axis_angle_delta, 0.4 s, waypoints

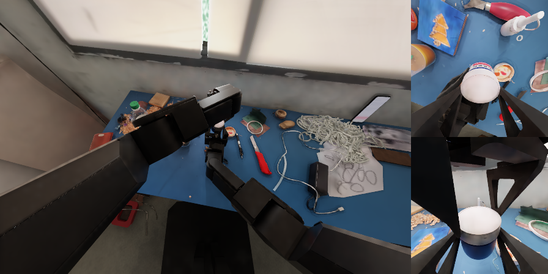R 587 -45 84, 99 -14 1, -14 -99 -1, 60. L 587 -48 116, 0 2 -100, 42 -91 -1, 62. Base. Camera 216 24 614, 51 -2 -86, -1 -100 1

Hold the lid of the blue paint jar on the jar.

right position: -0.2 -0.5 -1.4; rotation: -0.10 0.97 -0.22 2.4; gripper: 2.0
left position: -0.2 -0.5 0.3; rotation: -0.92 -0.02 -0.38 0.6; gripper: 2.1
base: 0.0 0.0 0.0
